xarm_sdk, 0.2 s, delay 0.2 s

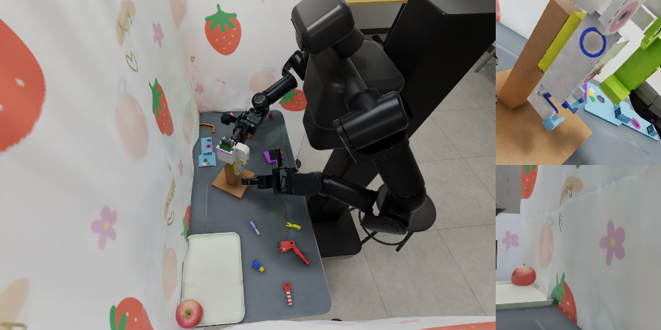R 339 -63 155, 54 84 0, 4 -2 -100, 30. L 279 75 96, 79 -36 -49, -61 -46 -64, 24. Camera 323 575 956, -5 -56 -83, -100 10 0
right.set_servo_cartesian([339.3, -62.7, 154.7, -89.8, -2.9, -33.0])
right.set_gripper_position(238)
left.set_servo_cartesian([279.2, 75.1, 96.2, -127.5, -35.8, -90.6])
left.set_gripper_position(190)

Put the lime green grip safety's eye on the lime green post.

right.set_servo_cartesian([341.8, -58.2, 156.4, -89.8, -3.0, -32.9])
right.set_gripper_position(0)
left.set_servo_cartesian([279.4, 75.2, 96.3, -127.5, -35.7, -90.6])
